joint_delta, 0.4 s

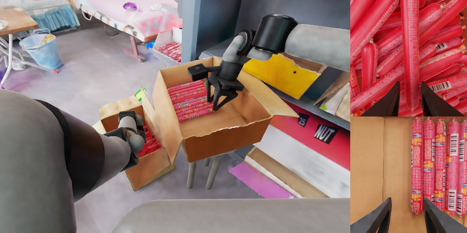R joints -61 48 -56 -117 4 40 -80, 457 -60 512, -14 26 -95, 97 24 -8, 39. L joints -25 -8 27 -40 -17 52 -7, 551 240 155, 21 -1 -98, 18 -98 5, 25. Torso joints 127. Base. Camera 64 58 864, 69 0 -72, -1 -100 0

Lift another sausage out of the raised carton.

R500500500500500500500501 L500500498484498510493502 B500500500
